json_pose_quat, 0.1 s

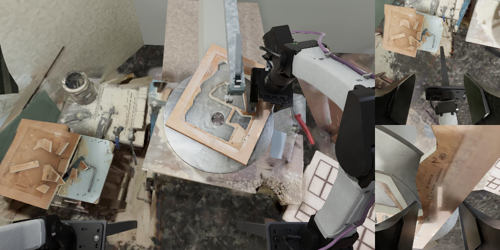R 363 -228 14, 10 0 -99, -11 -99 -1, 62. L 270 348 317, 46 0 -89, 0 -100 0, 73. Camera 55 1 738, 32 0 -95, 1 -100 0
{"right": {"position": [0.363, -0.228, 0.014], "rotation": [0.001, -0.997, 0.056, -0.051], "gripper": 0.062}, "left": {"position": [0.270, 0.348, 0.317], "rotation": [0.001, 0.972, 0.001, 0.236], "gripper": 0.073}}

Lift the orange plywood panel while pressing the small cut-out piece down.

{"right": {"position": [0.361, -0.231, 0.010], "rotation": [-0.005, -0.997, 0.055, -0.048], "gripper": 0.022}, "left": {"position": [0.260, 0.295, 0.301], "rotation": [0.011, 0.969, -0.027, 0.247], "gripper": 0.032}}
